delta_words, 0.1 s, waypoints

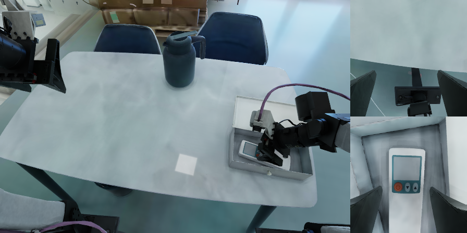R 260 565 265, -55 79 28, 38 -6 92, 69. L -329 316 321, 4 88 48, 100 0 -7, 87. Camera 625, -3 82 58, 100 4 0

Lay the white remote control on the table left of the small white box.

R right 3 down 22 away 1 tipnear 4 cw 1 open 1 L right 0
